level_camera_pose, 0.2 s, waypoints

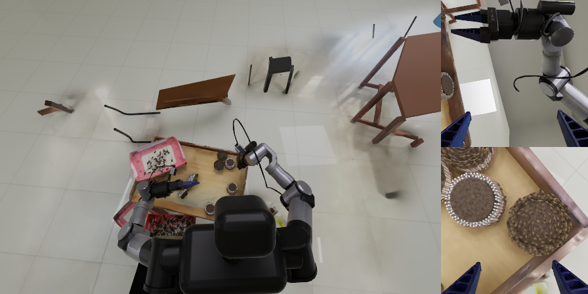R 155 1154 471, -21 95 25, 78 0 62, 71. L -124 1036 310, 97 -7 25, -2 -98 -20, 87. Camera 1240, 1 89 45, 100 -1 0
R539789368479595525578500562071 L469759327597493525498402480087

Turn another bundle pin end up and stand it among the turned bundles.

R540789372478593529580500560070 L469759327597493525498402480088
